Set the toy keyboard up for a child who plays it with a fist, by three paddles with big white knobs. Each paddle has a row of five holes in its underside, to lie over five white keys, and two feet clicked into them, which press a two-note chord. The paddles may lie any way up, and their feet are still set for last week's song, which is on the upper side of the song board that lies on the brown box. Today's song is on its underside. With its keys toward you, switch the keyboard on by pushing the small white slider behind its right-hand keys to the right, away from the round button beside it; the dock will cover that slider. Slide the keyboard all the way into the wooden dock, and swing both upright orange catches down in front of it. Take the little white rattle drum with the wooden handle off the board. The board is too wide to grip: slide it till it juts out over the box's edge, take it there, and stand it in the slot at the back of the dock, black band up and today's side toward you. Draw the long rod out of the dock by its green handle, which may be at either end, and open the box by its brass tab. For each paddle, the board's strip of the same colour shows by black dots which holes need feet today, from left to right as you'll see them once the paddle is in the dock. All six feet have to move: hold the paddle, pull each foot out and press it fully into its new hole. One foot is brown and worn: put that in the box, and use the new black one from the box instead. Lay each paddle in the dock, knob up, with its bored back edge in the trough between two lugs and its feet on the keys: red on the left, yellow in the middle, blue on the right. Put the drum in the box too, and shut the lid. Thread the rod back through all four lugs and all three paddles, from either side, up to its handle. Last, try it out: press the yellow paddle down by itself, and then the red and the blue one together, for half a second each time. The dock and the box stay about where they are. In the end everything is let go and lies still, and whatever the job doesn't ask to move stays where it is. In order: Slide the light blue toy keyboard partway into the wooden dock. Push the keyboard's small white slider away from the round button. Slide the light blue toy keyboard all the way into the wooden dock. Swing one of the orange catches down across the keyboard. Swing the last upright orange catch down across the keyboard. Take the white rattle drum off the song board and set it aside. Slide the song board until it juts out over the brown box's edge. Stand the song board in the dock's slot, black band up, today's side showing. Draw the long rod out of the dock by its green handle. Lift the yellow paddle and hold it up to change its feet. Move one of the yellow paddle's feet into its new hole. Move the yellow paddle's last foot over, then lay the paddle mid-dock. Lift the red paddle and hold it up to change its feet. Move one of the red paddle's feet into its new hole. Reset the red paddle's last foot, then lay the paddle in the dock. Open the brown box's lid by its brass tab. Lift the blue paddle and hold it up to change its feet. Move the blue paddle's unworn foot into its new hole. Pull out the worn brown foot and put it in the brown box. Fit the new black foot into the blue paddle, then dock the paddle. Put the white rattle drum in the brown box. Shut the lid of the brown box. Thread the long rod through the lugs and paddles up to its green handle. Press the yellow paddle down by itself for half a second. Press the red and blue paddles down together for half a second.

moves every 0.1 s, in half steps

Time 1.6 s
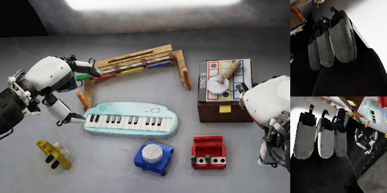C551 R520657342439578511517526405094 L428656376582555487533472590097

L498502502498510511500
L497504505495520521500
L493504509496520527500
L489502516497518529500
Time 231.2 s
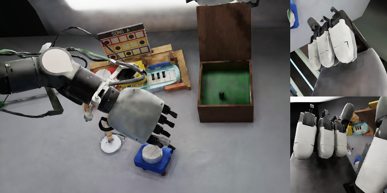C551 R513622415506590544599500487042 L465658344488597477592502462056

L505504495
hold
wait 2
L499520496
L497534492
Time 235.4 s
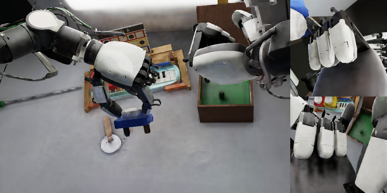C551 R509616373520550584586450510034 L459646354500567426600496496042

R503500449511492484500 L497474521480488499490
R499500447511492484500 L495472529480486499490
R496494442521486478500 L493466528470482501490
R485502434520482474500 L494460536468478501490
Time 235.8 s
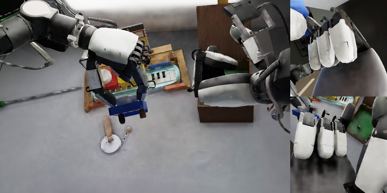C551 R507616362516536592577437511034 L457640359509552415600498509042

R480504441520486474500 L492460538468478501490
R468506455522486472500 L492460538467478499490
R457512463522484472500 L494460536467478499490
R441516476522480474500 L494460536468480501490
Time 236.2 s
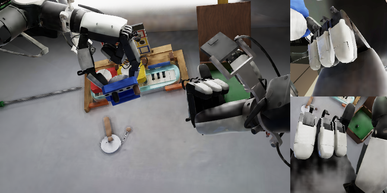C551 R501617354511518598562422508034 L454633365522530407597504524042

R432522483520482476500 L494460534468480501490
R450512492514488485500 L498474523482486499490
R440514492514486485500 L502490510495496497490
R432516495519482481500 L502496502
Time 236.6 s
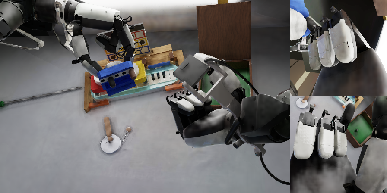C551 R492619353506506600551414502034 L453629369529520407595507531042

R426514494523480480500 L506496499
R426516492519480481500 L504498499
R432516491517480481500
R434514491517480481500
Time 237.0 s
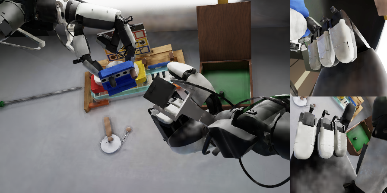C551 R481623353497495600539408497034 L454629369529520406595507531042

R432514491519480481500
R427514490521476480500
R423516489521476478500
R430518492519480479500
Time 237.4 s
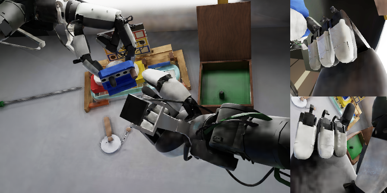C551 R472625353487485598529405489034 L454629369529520406595507531042

R436516493517482481500
R461510495509488490500
R469508495507490493500
R471508499507494493500
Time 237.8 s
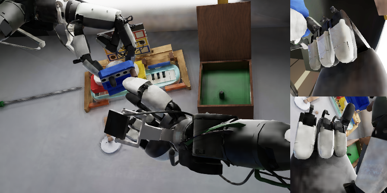C551 R462627352477478595520404483034 L454629369529520406595507531042

R474508500507494491500
R473506496507492493500
R479506497505494495500
R482506499505496495500
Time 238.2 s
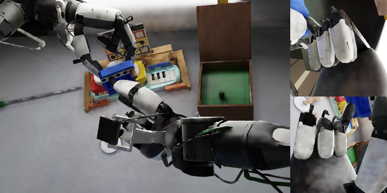C551 R458627351472475593517404479034 L454629369529520406595507531042

R484508501503496495500
R482508499505494493500
R488506500503496495500
R492504499
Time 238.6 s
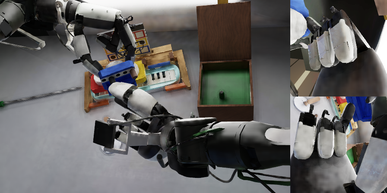C551 R456628351470474592514404478034 L454629369529520406595507531042

R496502501
hold
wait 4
R496498513
R492498524
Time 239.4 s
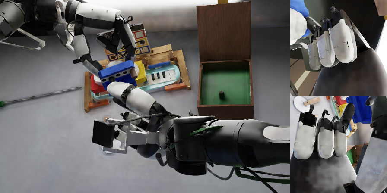C551 R455628353468474591514404477034 L454629369529520406595507531042

R492496526
R493496519
R492496515
R494498515
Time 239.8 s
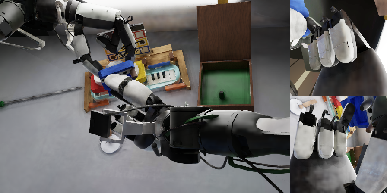C551 R454628356469474591514404477034 L454629369529520406595507531042

R494498515
R496498513
R498498511
R497498509
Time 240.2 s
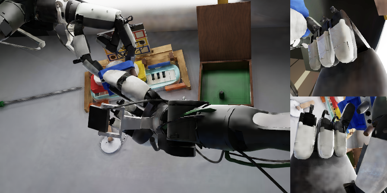C551 R453627359469474591514404477034 L454629369529520406595507531042

R499498506500502500468
R498500502500502500468
R498500500500500500482
R498500498500500500494
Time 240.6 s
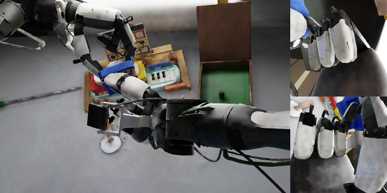C551 R453627359470474592514404477010 L454629369529520406595507531042

R500500500500500500494
R500500500500500500494
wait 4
R504502489
R511504480
R512506474
R512510474
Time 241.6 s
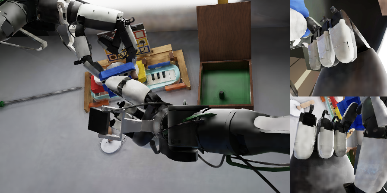C551 R454627357470473592514404476010 L455628368527519406595507529042

R508508478 L497500507
R505506481502498500494 L496498503
R505504483507498503494
R507506483511496502494
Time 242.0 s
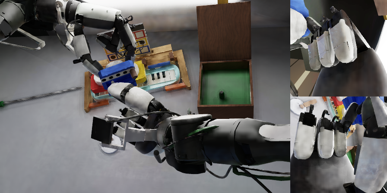C551 R455628354470471591515404475010 L454629369529520407595507531042

R507506481510494500494
R504504485508494499494
R501502492
R502502498
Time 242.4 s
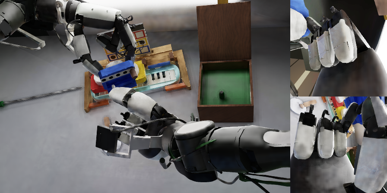C551 R455629352468466588516406470010 L454628369529520406595507531042

hold
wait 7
R490498500494506499494
R480496499492510499494
R473492498492508501494
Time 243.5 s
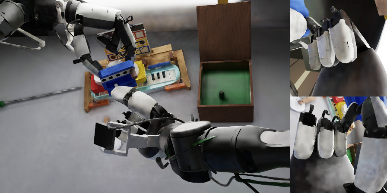C551 R456629353472470591513405473010 L454628369529520406595507531042

R468494493492504501494
R475496494494504501494
R484496501
R487496508
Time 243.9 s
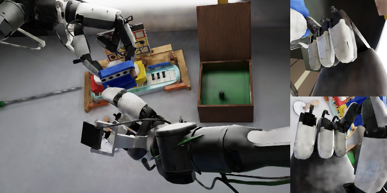C551 R452628352474473593514404476010 L454628369529520406595507531042

R490496514
R494496513
R497496507
R496498503
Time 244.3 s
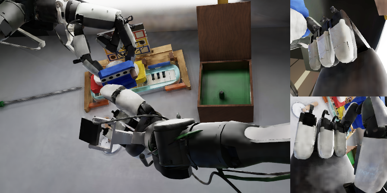C551 R451628354474473593514404476010 L454628369529520406595507531042

R496498501
R496498501
R496498501
hold
hold
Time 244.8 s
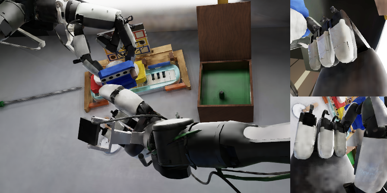C551 R451628354474473593514404476010 L454628369529520406595507531042

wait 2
R497498507
R496496513
R495494521
R494494525
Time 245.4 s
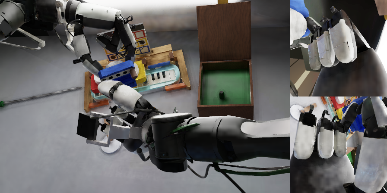C551 R450627356474473593513404476010 L454628369529520406595507531042

R492494526
R492494522
R495494519
R496496515
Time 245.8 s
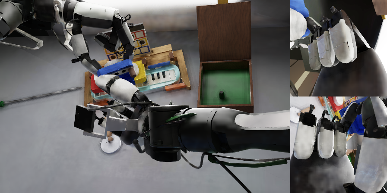C551 R449627359473474593513404477010 L453628370531521407594507533042

R500496510 L503500495
R501496508 L505500493
R505496503 L505500493
R508498499 L505500495
R511498494 L505500495
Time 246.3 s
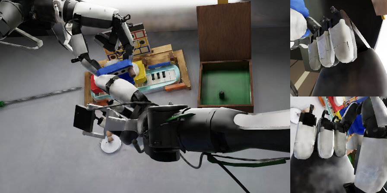C551 R449627359474474593514404477010 L453629370530520407595507532042

R509498492 L506498497
R506498497 L502498500
hold
L499498504
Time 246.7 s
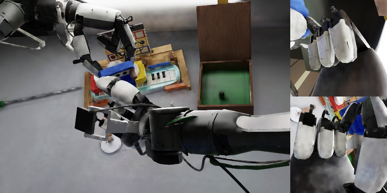C551 R449627358474474593514404476010 L454629369529520406595507531042

L499500504
L499500504
L498500502
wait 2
R500500500500500500525
